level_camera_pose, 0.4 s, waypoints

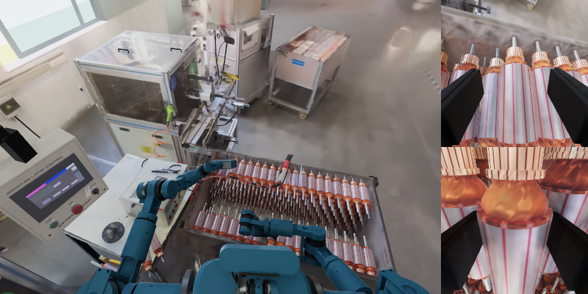R 245 1218 508, 47 88 -1, -86 46 22, 47. L 39 1074 922, 40 63 66, 92 -30 -27, 53. Camera 1202, -1 71 70, 100 2 0
R561805377547588499414546522047 L510768480540563566592470473053

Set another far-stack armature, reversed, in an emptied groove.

R561805377547588499414546523063 L510769480540564566591470473052
